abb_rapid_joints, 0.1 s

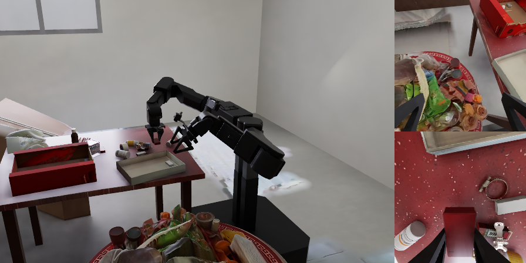R joints -111 54 114 -111 -92 37 77, 459 -232 81, -1 1 -100, 100 1 -1, 33. L joints 94 -72 -66 132 85 50 -69, 511 290 256, 78 -14 -61, -17 -98 0, 99. Torso joints 204. Base. Camera 902 1557 803, -34 -88 -34, -93 36 0
T_ROB_R: MoveAbsJ [-111.2,54.3,114.3,-111.1,-91.8,36.6,76.7], vmax, fine, tool0;
T_ROB_R: g_MoveTo 32.8;
T_ROB_L: MoveAbsJ [94.0,-71.6,-65.6,132.4,85.4,50.2,-69.4], vmax, fine, tool0;
T_ROB_L: g_MoveTo 99.3;
Set_torso [204.4];
Set_base [0.0,0.0,0.0];

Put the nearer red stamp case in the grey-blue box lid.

T_ROB_R: MoveAbsJ [-111.5,50.3,113.9,-110.7,-93.0,35.4,76.5], vmax, fine, tool0;
T_ROB_R: g_MoveTo 0.0;
T_ROB_L: g_MoveTo 99.2;
